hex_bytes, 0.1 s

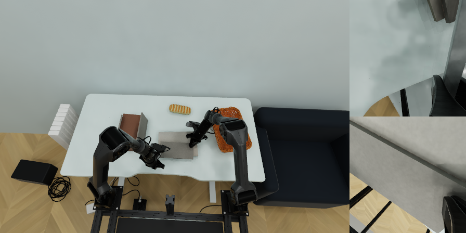R 112 1078 462, -42 82 -39, 84 52 18, 0. L -99 1079 338, 11 99 0, 91 -10 -41, 14. Camera 1138, 1 85 52, 100 -1 0

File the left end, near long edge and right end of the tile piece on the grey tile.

800800800800800800FFF7F87E984581D7FA806ED6
